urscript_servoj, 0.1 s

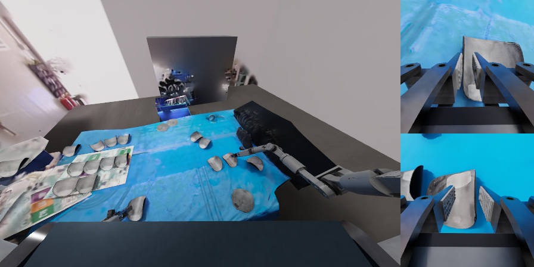R joints -73 76 85 -61 63 50 -32, 635 -302 71, 40 41 -82, 45 -87 -22, 37. L joints 124 98 -83 -80 70 -6 -103, 248 443 52, 67 -19 -72, 9 -94 34, 14. Torso joints 257. Base. Camera 57 -2 869, 73 0 -68, 0 -100 0
servoj([-1.2790, 1.3347, 1.4852, -1.0576, 1.0988, 0.8669, -0.5528]) # right
rq_move(137) # right
servoj([2.1670, 1.7134, -1.4406, -1.4032, 1.2188, -0.1124, -1.8009]) # left
rq_move(211) # left
set_torso([0.257])
set_base([0.000, 0.000, 0.0000])

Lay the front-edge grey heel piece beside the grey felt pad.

servoj([-1.3066, 1.2828, 1.4882, -1.1981, 1.0768, 0.9315, -0.4385]) # right
rq_move(134) # right
servoj([2.2106, 1.5944, -1.3003, -1.5255, 1.2098, 0.0301, -1.9156]) # left
rq_move(255) # left
set_base([0.000, 0.000, 0.0010])
